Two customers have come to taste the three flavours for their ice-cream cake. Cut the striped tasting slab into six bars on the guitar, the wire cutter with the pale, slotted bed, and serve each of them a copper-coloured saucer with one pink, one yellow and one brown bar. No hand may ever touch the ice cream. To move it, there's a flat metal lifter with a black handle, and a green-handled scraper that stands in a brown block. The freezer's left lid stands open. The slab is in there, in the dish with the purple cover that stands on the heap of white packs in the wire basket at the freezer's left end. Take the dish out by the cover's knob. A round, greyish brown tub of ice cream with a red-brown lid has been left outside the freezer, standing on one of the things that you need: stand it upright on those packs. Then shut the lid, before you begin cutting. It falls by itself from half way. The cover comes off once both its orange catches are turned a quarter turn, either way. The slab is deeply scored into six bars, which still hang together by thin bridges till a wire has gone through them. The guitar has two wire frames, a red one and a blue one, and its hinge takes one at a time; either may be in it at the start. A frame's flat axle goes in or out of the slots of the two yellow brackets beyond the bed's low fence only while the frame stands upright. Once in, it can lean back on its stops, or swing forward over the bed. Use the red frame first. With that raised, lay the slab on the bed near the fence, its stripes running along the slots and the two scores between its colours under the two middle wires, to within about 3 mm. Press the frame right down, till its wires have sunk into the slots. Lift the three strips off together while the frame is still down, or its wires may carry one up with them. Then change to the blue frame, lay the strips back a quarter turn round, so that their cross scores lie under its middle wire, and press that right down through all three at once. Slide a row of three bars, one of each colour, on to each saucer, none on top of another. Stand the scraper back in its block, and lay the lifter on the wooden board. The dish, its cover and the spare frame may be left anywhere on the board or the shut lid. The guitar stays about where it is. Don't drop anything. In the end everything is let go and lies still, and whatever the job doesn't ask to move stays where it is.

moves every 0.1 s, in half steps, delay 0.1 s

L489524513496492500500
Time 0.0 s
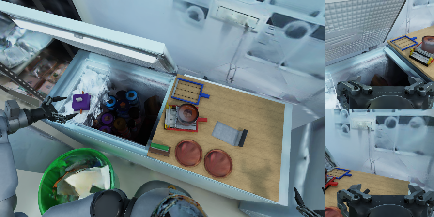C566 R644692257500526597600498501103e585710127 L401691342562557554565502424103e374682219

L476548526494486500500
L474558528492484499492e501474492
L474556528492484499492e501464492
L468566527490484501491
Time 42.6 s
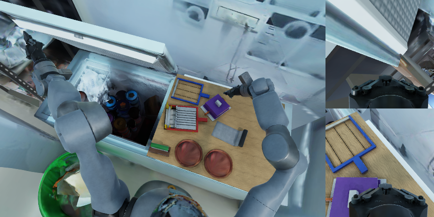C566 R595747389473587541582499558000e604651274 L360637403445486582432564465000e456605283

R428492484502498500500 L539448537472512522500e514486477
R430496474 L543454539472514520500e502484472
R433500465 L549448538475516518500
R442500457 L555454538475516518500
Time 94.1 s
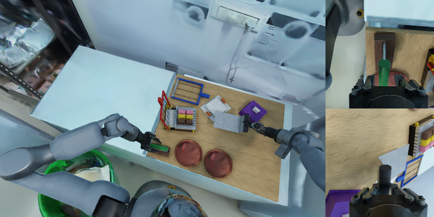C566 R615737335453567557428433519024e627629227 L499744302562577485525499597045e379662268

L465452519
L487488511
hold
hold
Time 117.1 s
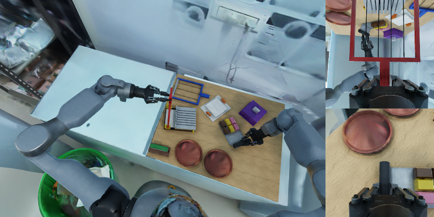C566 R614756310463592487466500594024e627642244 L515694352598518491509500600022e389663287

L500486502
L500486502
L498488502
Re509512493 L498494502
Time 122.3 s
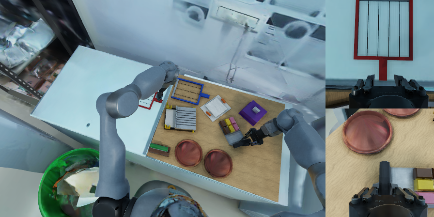C566 R614756310463592487466500594024e630645242 L499757386487599506532498595044e462642317

L498504496
L500504498
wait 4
L524494504498500496500
L551486510495498492500
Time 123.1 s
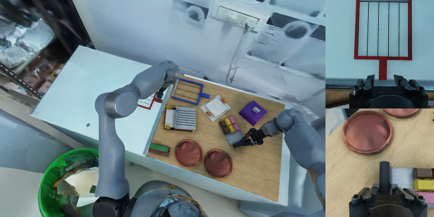C566 R614756310463592487466500594024e630645242 L499757386487599505532499595044e461643318

L565482509495498488495
L563482507495500486495
L562488499495500486494
L564492495497498486500
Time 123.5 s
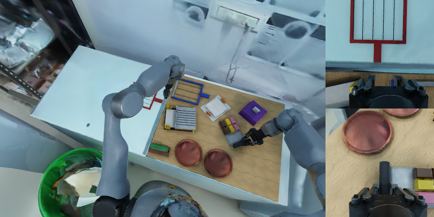C566 R614756310463592487466500594024e630645242 L512754387495600501531500595040e466646319

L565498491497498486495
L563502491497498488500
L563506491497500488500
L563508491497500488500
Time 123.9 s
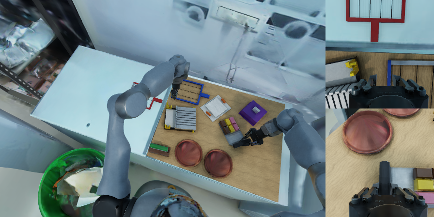C566 R614756310463592487466500594024e630645242 L525753384505600498530500595035e469648320

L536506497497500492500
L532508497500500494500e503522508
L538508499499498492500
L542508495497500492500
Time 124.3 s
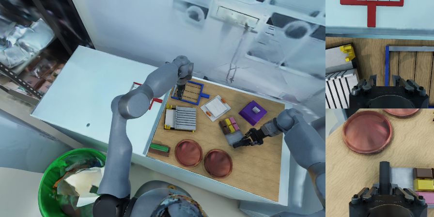C566 R614756310463592487466500594024e630645242 L534755383510599497530500595035e471652321

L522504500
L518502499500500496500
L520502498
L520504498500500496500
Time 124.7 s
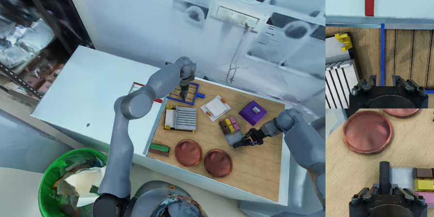C566 R614756310463592487466500594024e630645242 L539756383514599496530500595035e473655321

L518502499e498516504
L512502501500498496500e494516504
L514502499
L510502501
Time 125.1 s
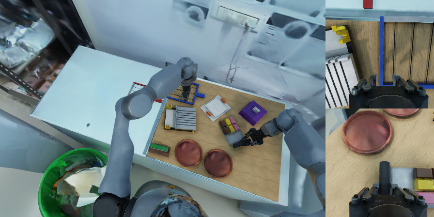C566 R614756310463592487466500594024e630645242 L543756382516599496530499595035e473657322

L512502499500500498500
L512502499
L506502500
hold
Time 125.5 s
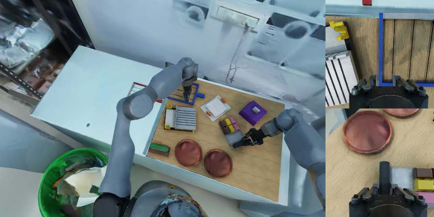C566 R614756310463592487466500594024e630645242 L545757382517599496530499595035e474657322

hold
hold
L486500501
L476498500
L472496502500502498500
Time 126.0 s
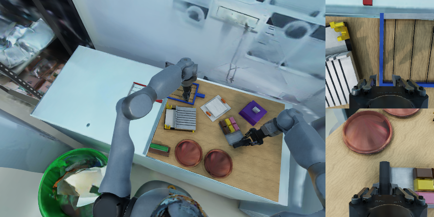C566 R614756310463592487466500594024e630645242 L543757382517598495530499596035e473657322

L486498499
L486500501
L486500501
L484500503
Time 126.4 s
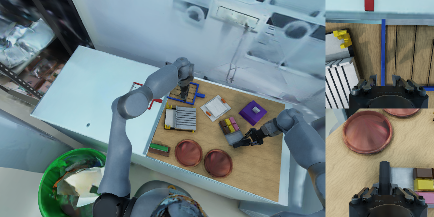C566 R614756310463592487466500594024e630645242 L540757382518598495531499595035e469656322

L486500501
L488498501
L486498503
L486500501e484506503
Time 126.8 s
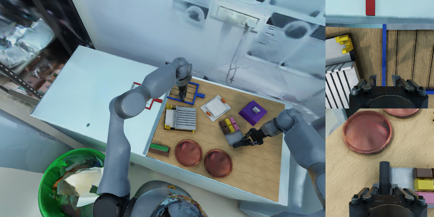C566 R614756310463592487466500594024e630645242 L538757382518598495530499595035e467656322

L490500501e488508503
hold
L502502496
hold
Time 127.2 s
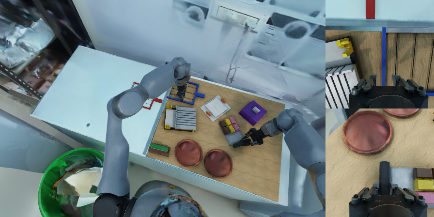C566 R614756310463592487466500594024e630645242 L536756383518598495530499595035e465656323

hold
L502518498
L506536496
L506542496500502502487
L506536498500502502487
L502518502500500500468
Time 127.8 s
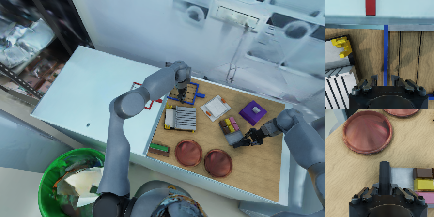C566 R614756310463592487466500594024e630645242 L538763381517598495531500595027e467659323

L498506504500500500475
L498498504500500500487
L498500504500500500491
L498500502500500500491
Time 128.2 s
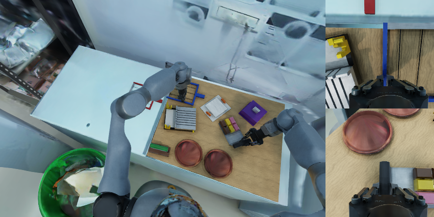C566 R614756310463592487466500594024e630645242 L538764381517598494531500595009e467660323

L498500502500500500491
L498484502
L498470502
L498460504
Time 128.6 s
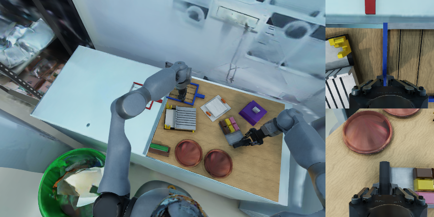C566 R614756310463592487466500594024e630645242 L538763381517598494532500595009e467660323

L498458504
L500474502
L500490502
hold
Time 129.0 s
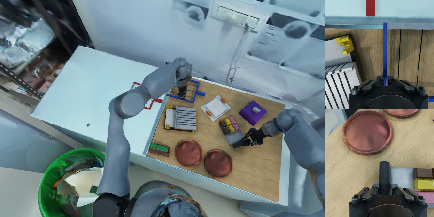C566 R614756310463592487466500594024e630645242 L538757382517598494532500595009e466656323

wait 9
L498466494497498486491
L495432486492496471491
L485418483491496465491
L484428471489496465491
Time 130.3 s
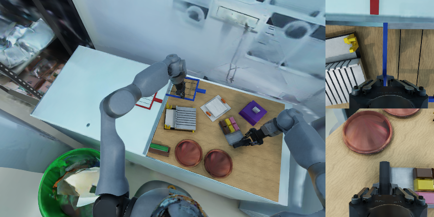C566 R614756310463592487466500594024e630645242 L536748380531595491529499596009e456654322

L481438461489498465491
L477440462491498465491
L476444456491496465491
L476446454491496465491e405506466
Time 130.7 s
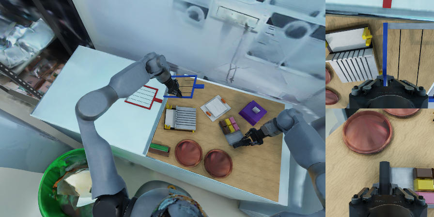C566 R614756310463592487466500594024e630645242 L531735374555583486525499597009e433653317

L478450452491498465491e413512463
L476456454491498467491
L478460456491496467491
L482460455491496465491
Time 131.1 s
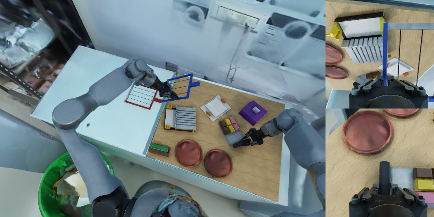C566 R614756310463592487466500594024e630645242 L526724366574565484521499598009e414657309

L484466453491496465491
L484472455491496465491
L490474457493496464491
L493478458493496464491
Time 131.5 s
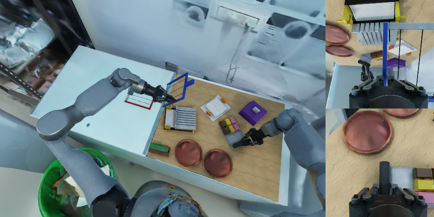C566 R614756310463592487466500594024e630645242 L522716358589542484517500598009e400665301

L492482454493496464491
L492488454493496464491
L490492451493496464491
L488498449493496466491
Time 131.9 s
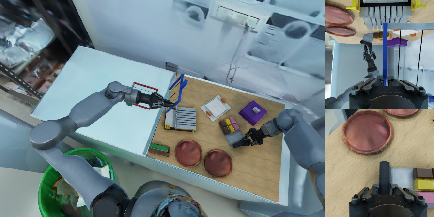C566 R614756310463592487466500594024e630645242 L520712349598516487513500599009e392672293

L484504447493496468491
L482510451494498474491
L485512459496498480491
L492506477499500490491
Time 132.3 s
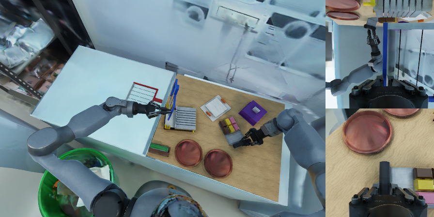C566 R614756310463592487466500594024e630645242 L516712340599494490510500599009e387677288

L492508481498500494491
L491504483499500492491
L488508481497500492491
L493508483498500494491
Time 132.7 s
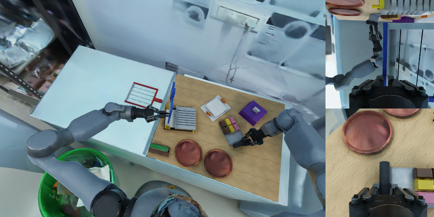C566 R614756310463592487466500594024e630645242 L514712337599488490510501600009e386678286

L493506485500500496491e493516489
L495504486500500496491e493516491
L495504488500500494491
L495504488
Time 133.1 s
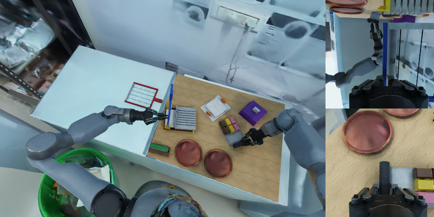C566 R614756310463592487466500594024e630645242 L512713335598485491509501600009e385680284

L495504488500500496491
L497502492
L500504494
hold
